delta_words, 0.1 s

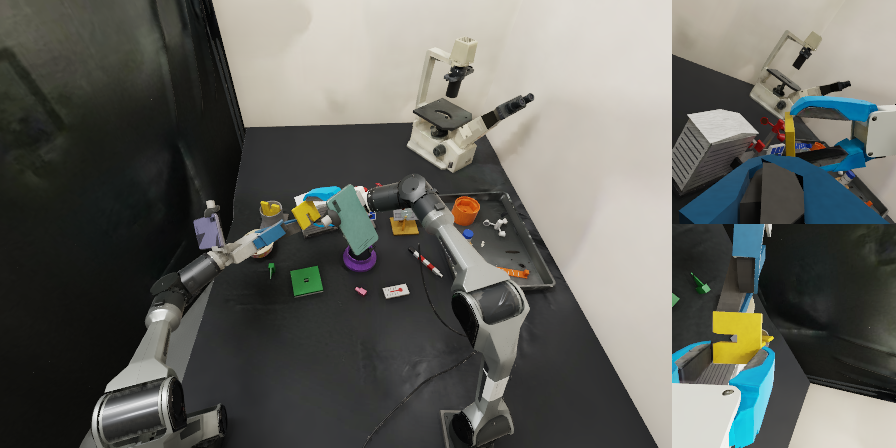R -68 621 594, -74 57 36, -42 -81 42, 60. L -152 595 540, 63 4 77, 65 -56 -51, 35. Camera 858, -1 75 66, 100 1 0

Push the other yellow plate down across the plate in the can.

R right 3 up 2 away 8 cw 1 tipleft 1 close 11 L right 6 down 2 cw 1 close 1
